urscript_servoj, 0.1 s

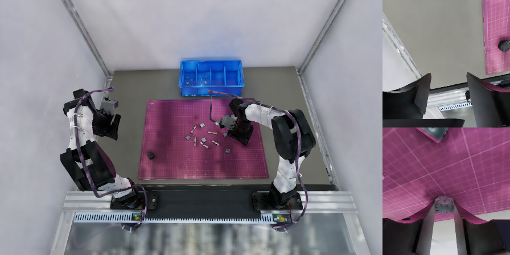R joints 23 108 68 -51 0 -41, 283 -206 16, -2 1 -100, 90 -43 -2, 30. L joints 25 86 74 -67 11 39, 258 418 146, 23 -8 -97, -26 -97 2, 62. Camera -156 14 957, 48 4 -88, 1 -100 -4
servoj([0.3952, 1.8885, 1.1819, -0.8835, 0.0010, -0.7196]) # right
rq_move(164) # right
servoj([0.4380, 1.5081, 1.2880, -1.1743, 0.1838, 0.6849]) # left
rq_move(68) # left

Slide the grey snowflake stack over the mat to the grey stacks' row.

servoj([0.3584, 1.9229, 1.2460, -0.8903, 0.0119, -0.8264]) # right
rq_move(183) # right
rq_move(67) # left
